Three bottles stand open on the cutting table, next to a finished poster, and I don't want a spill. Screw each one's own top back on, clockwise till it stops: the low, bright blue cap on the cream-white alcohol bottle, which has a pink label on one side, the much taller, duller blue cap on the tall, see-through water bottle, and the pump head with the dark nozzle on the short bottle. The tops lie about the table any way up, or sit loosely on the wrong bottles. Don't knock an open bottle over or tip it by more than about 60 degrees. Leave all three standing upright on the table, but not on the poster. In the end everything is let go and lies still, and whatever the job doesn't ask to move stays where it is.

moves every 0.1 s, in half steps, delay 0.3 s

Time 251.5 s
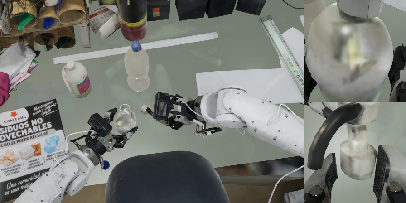C567 R501763354424562518514489598037e610708300 L478788362569508572573500431076e394741261

R465464468498502520490
R478478478498502514490
R482482482497502512490
R484484484497502510490
R483484486499502510490
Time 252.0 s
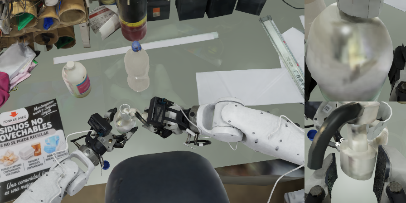C567 R491754346414547520519494598037e611710297 L478788362569508572573500431076e394741261

R487486489499502508490
R489490489497502506490
R491490491
R493492493500500504490
R493492493499500506490e500512496
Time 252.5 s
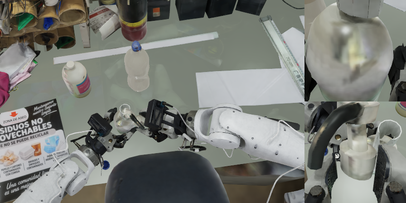C567 R487750343411541521522498598037e612711297 L478788362569508572573500431076e394741261

R491492493
R493494493500500504490
R495496493
R498498496
hold
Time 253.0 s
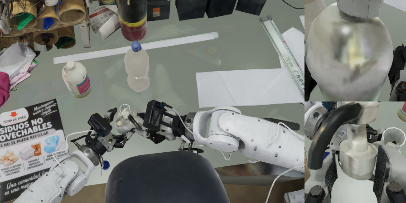C567 R486749342410538521522500597037e612713296 L478788362569508572573500431076e394741261

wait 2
R495500513504500515490
R489502527507500529490
R488512533506502533490
R487514531505502531490
R487514529505500531490
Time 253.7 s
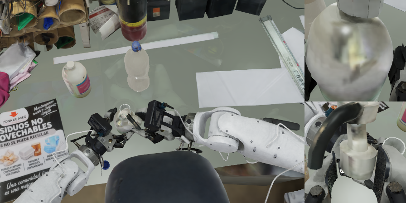C567 R484747343407529521522499598037e611715296 L478788362569508572573500431076e394741261

R487512531506500533490
R487512531506500533490
R487512529505500531490
R492510519502500518490
R492514515503500512490
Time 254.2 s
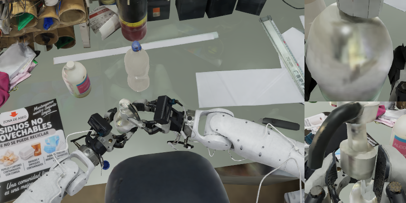C567 R481748351403498523523499597037e605723298 L478788362569508572573500431076e394741261

R491510513503500512490
R489514513501500510490
R491512509501500508490
R493512507e482520498
R494514503e486518496
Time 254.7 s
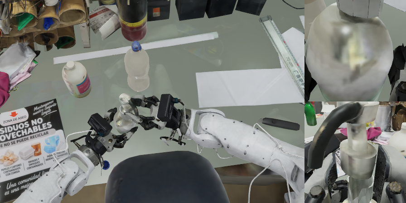C567 R479750356404481522523500597037e598730300 L478788362569508572573500431076e394741261

R494516501
R494512499
R496506500
hold
hold
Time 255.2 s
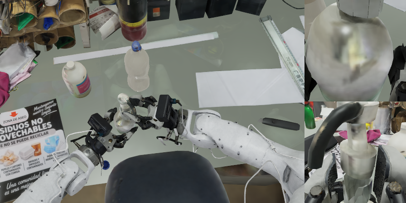C567 R477753357405479522523500597037e594734300 L478788362569508572573500431076e394741261

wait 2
R498508500
R498512500
R498516500
R498516498
R500516498
R500514500
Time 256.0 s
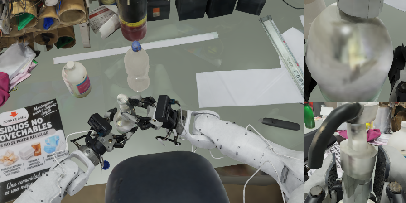C567 R476754357405478522523500597037e593735300 L478788362569508572573500431076e394741261

R500512500
R500510498
R500508496
R500504498
hold
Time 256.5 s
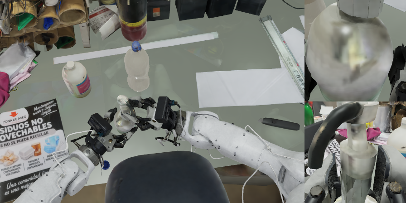C567 R476756357405478522523500597037e592736300 L478787362569508572572500431076e394741261

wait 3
R500510498
R500520498
R500524498
R498524498
R498518498
R498516498
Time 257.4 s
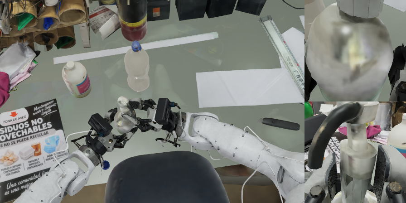C567 R477759357405478522523500597037e591736300 L478787362569508572572500431076e394741261

R500516498
R500518498
R500514498
R498508498
R498508498
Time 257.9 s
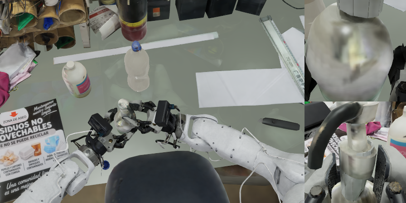C567 R477763357405478522523499597037e589738300 L478788362569508572572500431076e394741261

R500506496
R500506496
R500506496
R500506496
R500506498
R500506498
R500506496
R500504498
R500504498
R500504498
R500504498
R500504498500500500540
R500504498500500500540
R500502498500500500536
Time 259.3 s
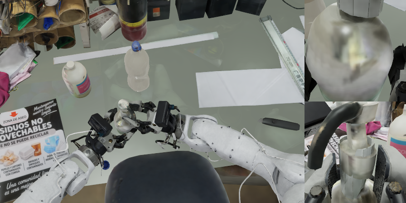C567 R476764357405478522523500597037e589738300 L478788362569508572572500431076e394741261

R501492508502502502516 L505504494
R501492508 L505504494
R499492506 L502504496
R498494502 L502504496
R498496502 L502504498
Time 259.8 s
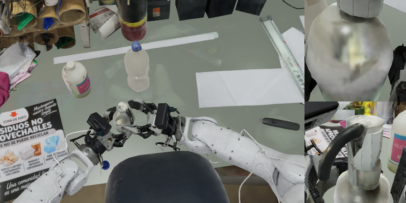C567 R477766356405479522523500597076e589739300 L477787363568508573573501432076e394741261

R527496493 L500502498
R558496486
R576498484497502492500
R574498482496502485500
R546488487492504477500 L485498506504500515490
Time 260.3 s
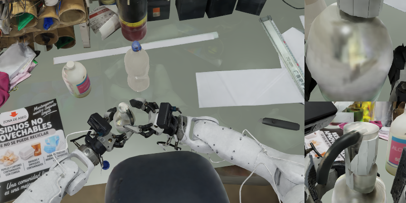C567 R480764356405477522523499597077e591737299 L477787362568508572573501431076e393741261

R519482496489506469500 L472496513511500527490
R503472494490506465500 L464488520517500530490
R504470498492508465500 L466486520519500530490
R500470498492506467500e525468491 L464486518517500532490
R496472498492506467500e516474498 L466482518517500532490
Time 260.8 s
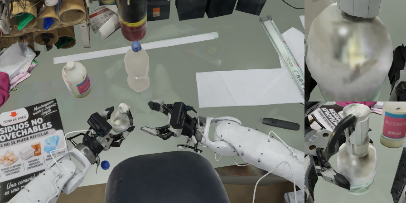C567 R491763354404499527527501596077e606729294 L474787364567513573572513431076e391738261

R488472501490508467500 L466478518517500532490
R482474500488508466500 L468476519517500532490
R474474501488506466500 L470474517519500530490
R470476501489506469500 L472474517517500530490e486484496
R478480500494504481500 L483482510510500517490
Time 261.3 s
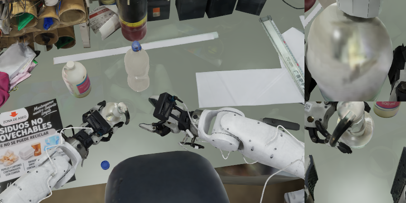C567 R490758354411533533535501594077e610720294 L464784368563522575563543435076e387732262

R478484498494502483500 L485480510509498513490
R482492502492504479500 L483486508510500517490
R478486502494504481500 L483482510510500517490
R486490502495504489500 L489484509507498511490
R488494503495502491500 L498490504
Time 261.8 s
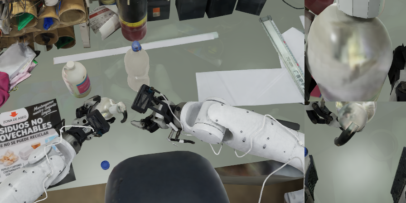C567 R485755354424556533540501592077e604716302 L459780371558526577552561441075e384729262

R492496503495504489500 L500496502
R490494503495504487500
R488494501495502487500 L498496502
R488494503495502487500e470498517
R492498501495502489500e476500514
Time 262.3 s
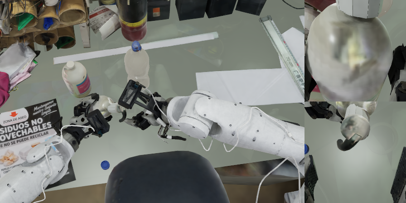C567 R481753355432566532543500590077e598713308 L457778372556526579548567443075e383727262

R494498501526472483485
R500502502553440474485
R502502500562428469490
R506504501562430467500
R504502500562428467500
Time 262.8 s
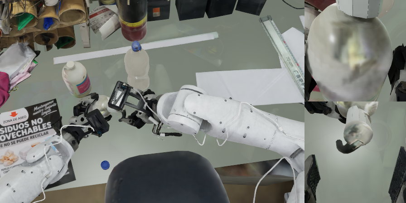C567 R479752355437571531530485594068e592710312 L457778372556526579548567444075e383727262

R504504500562428467500e502492500
R504502502562430469500e504494498
R502504498560430470500
R504506496560428468500
R506504501562428467500
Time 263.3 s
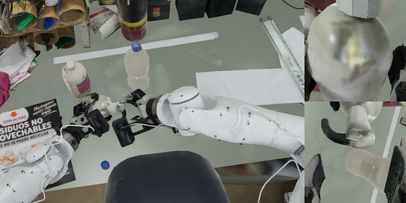C567 R481752356437571531459436565062e593704313 L457778372556526579548567444075e383727262

R506504501562430467500
R506502501564430467500
R504504498564428467500
R506504499562428467500
R506504501562428465500
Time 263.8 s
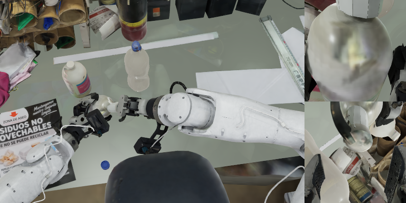C567 R482752358437571531423438484062e593695313 L457778372556526579548567444075e382727262

R506504503564428465500
R506504505536460480500
R508504505509492493500
R504504502
hold
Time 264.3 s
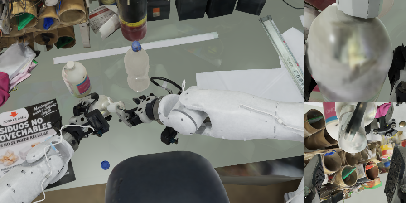C567 R481751359437572530445486418062e590681313 L457778372556526579548567444075e382727262

hold
R502502500
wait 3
R489516507500500500494
R479526512500500500494
R481526508
R485520504500500500494
R485518506500500500495
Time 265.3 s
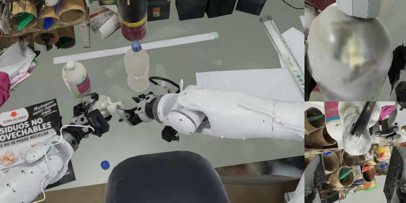C567 R480753360438572531446489417059e588680313 L457778372556526579548567444075e382727262

R487518507e475496507
R489516507e477492506
R491510505
R496504504500500500494
R498502500500498500494
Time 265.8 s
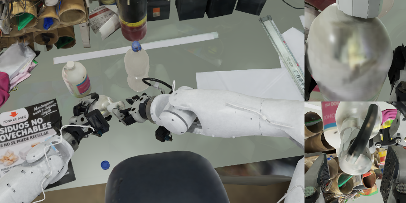C567 R476758361438573531446489417052e583682316 L457778372556526579548567444075e382727262

R500502500500498500488
R500502500500500500488
R500502500500500500488
R498500498500500500492
R498500498500500500494
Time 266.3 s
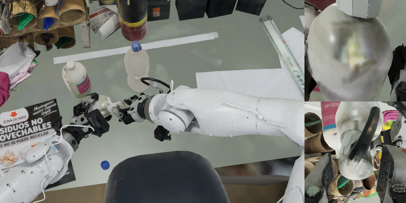C567 R476759362438573531446489417041e581681316 L457778372556526579548567444075e382727262

R498500498500500502494
R498500498500500502495
R496504500500500500505
R492508503
R489512505
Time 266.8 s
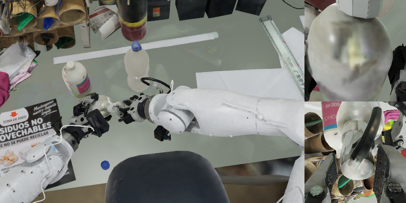C567 R476759362438572531446489417036e581681316 L456778372555526579548567444075e382727262

R492510503 L506498499
R496506502479524510500 L510496499
R500504500459546522500 L510494497
R500504500451556525500 L512492497
R500504500451558525500 L512492497
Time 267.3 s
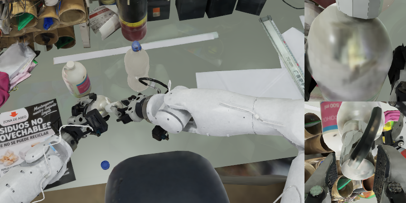C567 R474760363438573531443486419036e580683317 L455779372554527580548567444075e382727262

R500504500451556525500 L512494497
R502504500451556525500 L512492497
R502504502451556525500 L512494497
R502506502451558525500 L512494497
R502506502451558525500 L510494497
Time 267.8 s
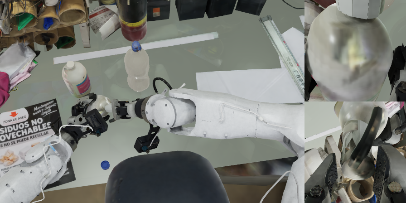C567 R474761361438572530422446468036e583694317 L455779372554527580548567444075e382727262

R502506500451558525500 L510494497
R502508500451556525500 L510494497
R502506498449556525500e501538492 L510494497
R500506498449556527500e499532494 L508494499
R500506498451556525500 L508494499
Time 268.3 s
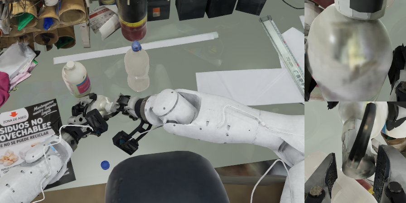C567 R474761360438572531437430534037e585708315 L455779372554527579548567444075e382727262

R500508498470532515500 L508494499
R498506496490508503500 L508494499
R498506496 L508494499
R498506496 L508494499
R498506496 L508494499
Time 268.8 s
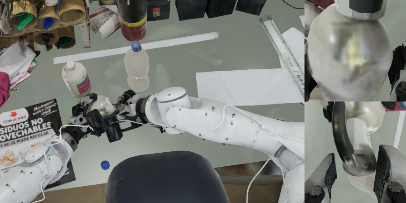C567 R474761360437571532471441576038e585715314 L455779372554527579548567444075e382727262

R498506496 L508494499
R498506496 L508494499
R498506496 L508494499
R498506496 L508494499
R498506496 L508494499
R498506496 L508494499
R498506496 L508494499
R498506496 L508494499
R507496493 L508494499
R513488489 L508494499
R511492491 L506496499
R503496494
L494502503
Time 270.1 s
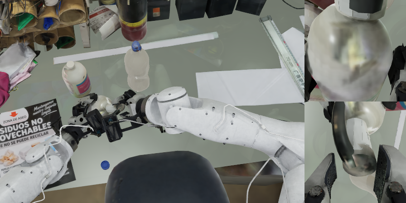C567 R474760359438572531472442576038e585715314 L456779372555527579548567444075e382727262

L494502503
L496502502
L496502502
L496502502
L496502502
L496502502
L496502502
L496502502
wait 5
R500502500500500500524
R500502500500500500524
R502500504500502500517
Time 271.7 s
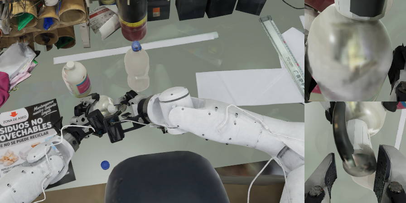C567 R475760358438572531471442576038e586715313 L457778372556526579548567443075e383727262

R503500506 L509498495
R503500506 L506498497
R501500506 L504500496
R502500504
R519480494
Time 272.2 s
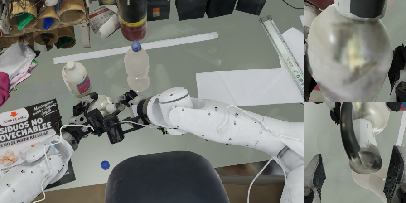C567 R475760357437572530471443577061e587715313 L456778372555526579548567444075e383727262

R536458484
R545442479499500506500
R547440479499500510500
R545446479499500510500
R542444480496502516500 L526504505497498492490
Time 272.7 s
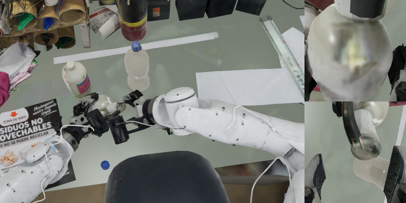C567 R480755356437572530472443577061e591713312 L457778372555526579548567444075e383727262

R543442478491504523500 L551510510492498483490
R540452482492504521500 L555512508492498483490
R540458482492504521492 L555512512492496481490
R538454480491504523492 L563514515492492479490
R540456482491504523495e544504450 L567514513492494479490
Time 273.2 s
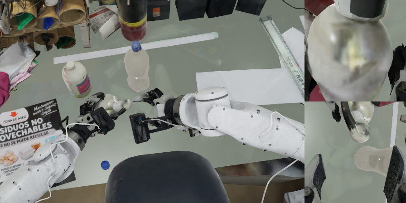C567 R490742350428564528481443580061e605710303 L463779373557525578553562442075e386730264

R534460484492504521495e537504454 L567516511490496479490
R532466483492504519500 L565516515490494477490
R530468485494502517500 L565512513492494477490e557544508
R519482492497502508500 L567514511492494479490e562542505
R506496497 L567516513490494477490
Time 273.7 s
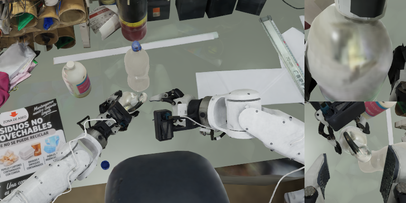C567 R499731346418550526495447585051e616710292 L479782376557520579566546441075e397738269

L565514513490494477490
L565516513490494479490
L569516514490494477490
L567514513490494479490
L565516513490494479490
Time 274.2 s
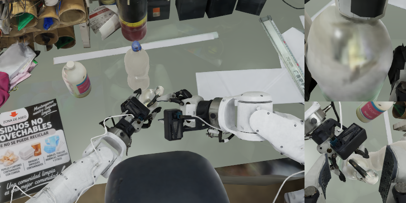C567 R502728344416547526498449586050e619709288 L496786379557515581576528441075e412747272

L567516513490494477490
L565516511490496479490
L547526509494496485490
L531538507495496489490
L516538504494498495490
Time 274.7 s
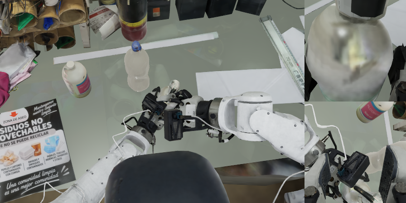C567 R502728344416547526498449586050e619709288 L514789382556510582582508443075e430751274

L506530503
L500512504500498498540
L498506502500498500540
L498506500498500500536
L498504498498500500516
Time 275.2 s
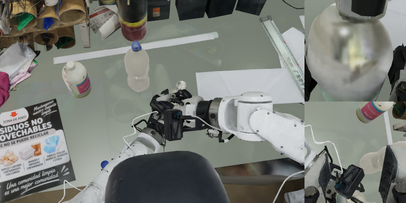C567 R502728344416547526498449586050e619709288 L520795383555508583583501445077e441751276

L498504500
L498506500
L498506498
L500502498
L485494474
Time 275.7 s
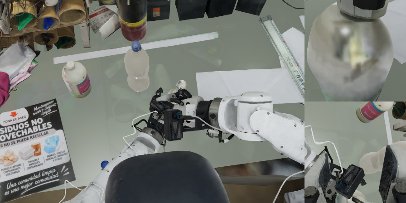C567 R502728344416547526498449586050e619709288 L520795383555508583583501445115e441751276

L467488450
L473494457
L477494453498502502500e452520457
L468488446498502504500e441518447
L452488440496500502500
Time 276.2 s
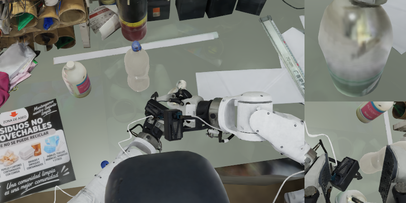C567 R502728344416547526498449586050e619709288 L516795378554509584584500446115e434753271

L468492458
L466494462489500507500
L452496459480500514500
L446492456480500514500
L446490458478500514486
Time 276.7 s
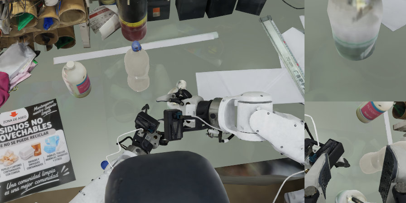C567 R502728344416547526498449586050e619709288 L507793366555514583583501445115e420756261

L444492456476500514486
L450490464481500512490e450482474
L450494462480500514487e456482475
L444494458478500516489
L450494464480500514493
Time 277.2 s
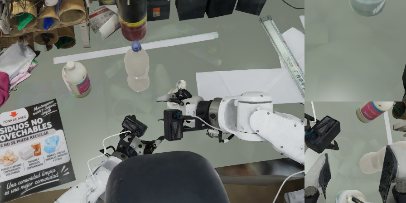C567 R502728344416547526498449586050e619709288 L493792355551537578584500445102e404751255

L450492464480500514488
L444492462478500516489
L449490468482500514492
L449490468483500512487
L449492466480500514489
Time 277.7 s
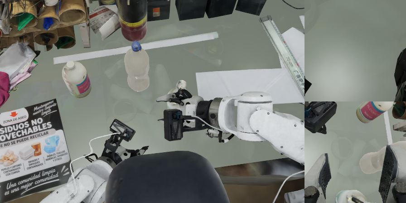C567 R502728344416547526498449586050e619709288 L480793344544559567584500445085e394745251

L453490473482500514493
L471490485489500507500e489490493
L475492489493500505490e493494491
L476498483491500507490
L478500483491500507493
